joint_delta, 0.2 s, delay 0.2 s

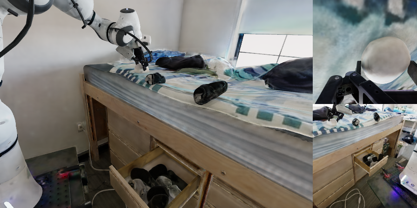R joints 25 12 5 -103 12 147 9, 645 377 2, 40 37 -84, -24 92 29, 74. Camera 201 -520 176, 50 77 -40, 85 -52 6

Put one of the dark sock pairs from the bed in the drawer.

R497474499508497466504506
